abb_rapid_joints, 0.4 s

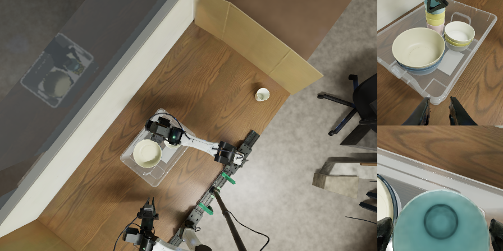R joints 18 115 98 -37 0 -2, 502 -94 167, 54 17 -83, 31 -95 0, 90. L joints 21 72 62 -60 59 68, 281 208 260, 48 -73 -49, -83 -55 1, 20. Camera 307 -146 1443, 5 -6 -100, -79 -61 0
T_ROB_R: MoveAbsJ [18.2,115.3,97.6,-37.2,0.1,-1.5], vmax, fine, tool0;
T_ROB_R: g_MoveTo 90.0;
T_ROB_L: MoveAbsJ [20.6,72.0,62.0,-60.3,59.2,67.5], vmax, fine, tool0;
T_ROB_L: g_MoveTo 20.2;

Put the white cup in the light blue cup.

T_ROB_R: MoveAbsJ [16.6,114.2,108.7,-49.7,0.6,-1.1], vmax, fine, tool0;
T_ROB_R: g_MoveTo 89.8;
T_ROB_L: g_MoveTo 20.3;
